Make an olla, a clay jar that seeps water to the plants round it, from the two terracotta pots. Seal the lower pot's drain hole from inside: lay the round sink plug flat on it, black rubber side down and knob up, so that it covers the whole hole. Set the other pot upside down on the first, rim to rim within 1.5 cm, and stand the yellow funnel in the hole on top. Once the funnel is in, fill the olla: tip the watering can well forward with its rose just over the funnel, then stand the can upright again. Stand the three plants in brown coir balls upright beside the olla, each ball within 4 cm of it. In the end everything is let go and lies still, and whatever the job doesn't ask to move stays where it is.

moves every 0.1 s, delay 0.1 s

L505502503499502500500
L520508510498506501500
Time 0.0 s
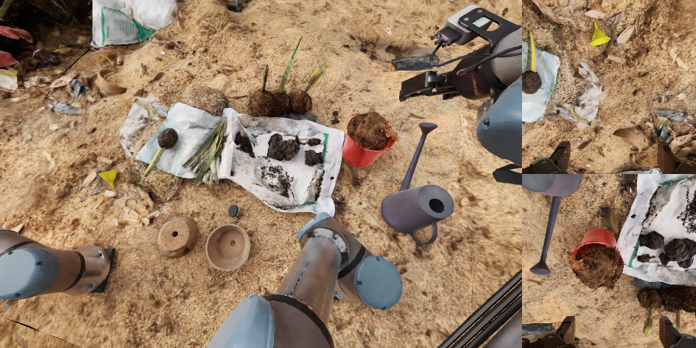C566 R584588335501588548400501501088 L335589344500588548400499503088

L543518521496514502500
L573531531494523504500
L605545537491532506500
L591540529492527505500
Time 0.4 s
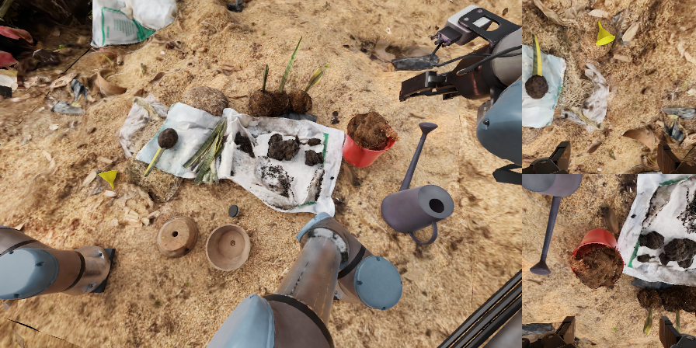C566 R584588335501588548400501501088 L344592348504589545401497513088

L615551526491533506500
L638563516489539508500
L615553510491533507500
L639568497490539509500
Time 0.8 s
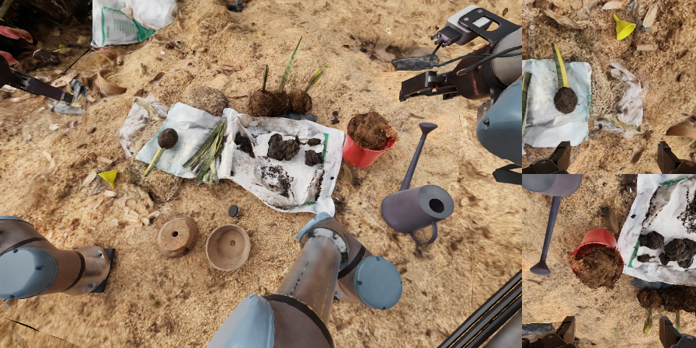C566 R584588335501588548400501501088 L370604355510593536408494540088

L604552493493530506500
L628567478491537508500
L597552479493528506500
L622569460492536508500
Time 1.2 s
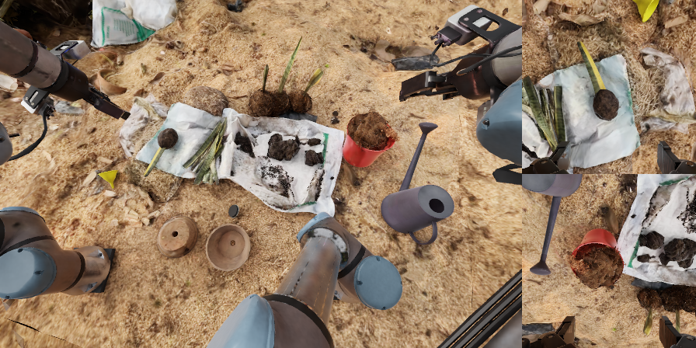C566 R584588335501588548400501501088 L399618354513596526424493565088

L593554465494528507500
L614571444493536509500
L586556454494528507500
L601572432493535509500
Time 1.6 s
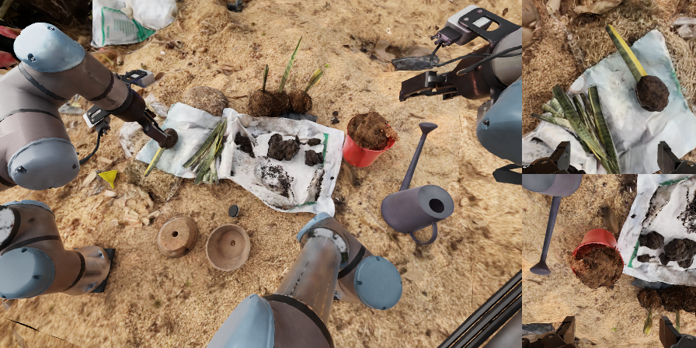C566 R584588335501588548400501501088 L425633345513598517444493583088

L575556445495527507500
L586569425494533508500
L563553440495525506500
L570564423495530508500
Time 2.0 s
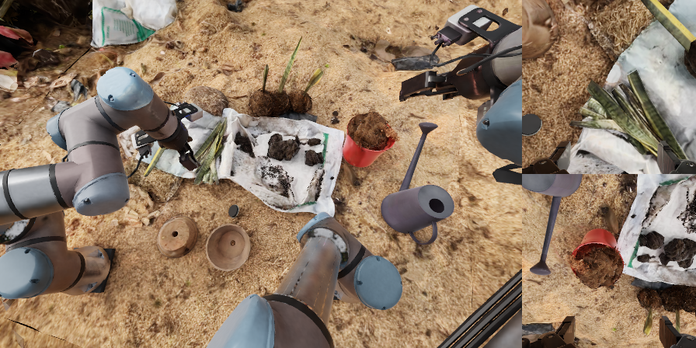C566 R584588335501588548400501501088 L446648330510599509467495594088

L568570411495532509500
L553558427496526507500
L548558423496526507500
L538552430496523507500
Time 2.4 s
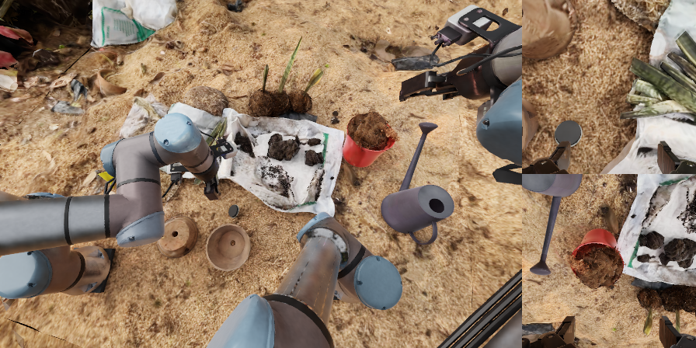C566 R584588335501588548400501501088 L462662312505600503491497600088

L529543442497519506500
L519530459498513504500
L511519475499508502500
L506510486499504501500
